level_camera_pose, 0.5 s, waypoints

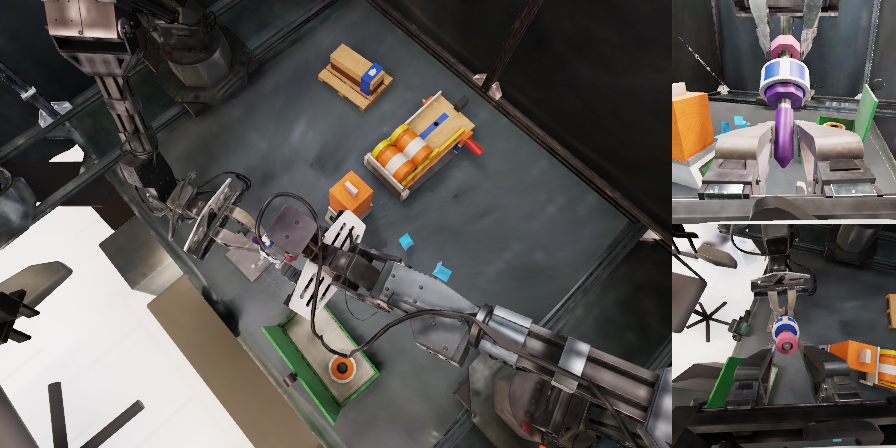R -74 602 141, -60 72 35, 51 2 86, 30. L -135 676 175, 88 -10 -47, -47 0 -88, 14. Camera 793, -1 96 29, 100 1 0
R482651285440572535551502586030 L466669294588490453453500412014

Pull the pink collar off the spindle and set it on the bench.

R494646280448580531553502585000 L466669294588490453453500412000
